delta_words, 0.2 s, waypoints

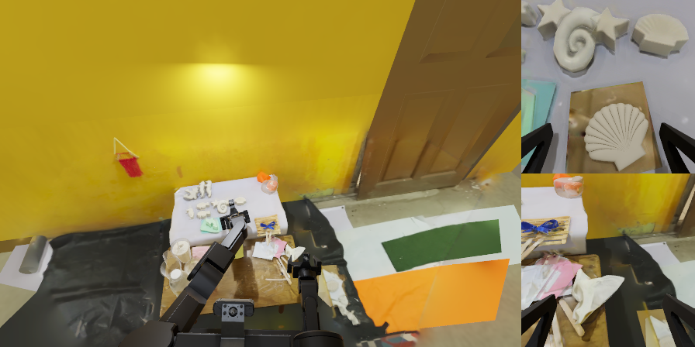R 182 1089 543, 2 36 93, 100 -1 -2, 99. L -150 1118 776, -22 75 62, 95 0 33, 98. Camera 1204, -1 71 71, 100 1 0

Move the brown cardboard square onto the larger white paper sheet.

R close 1 L right 3 down 7 away 1 tipnear 1 open 2
